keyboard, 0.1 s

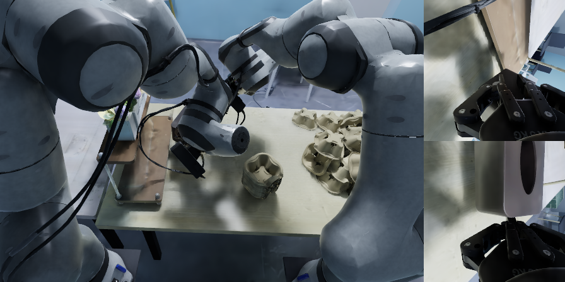R -11 675 789, -67 74 3, -69 -65 32, 2. L -91 679 623, -52 63 58, -60 -75 28, 29. Camera 780, 2 74 67, 100 -3 0

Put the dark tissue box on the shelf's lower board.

R> a9 f1 w1 q1 L> a3 r1 s1 q2
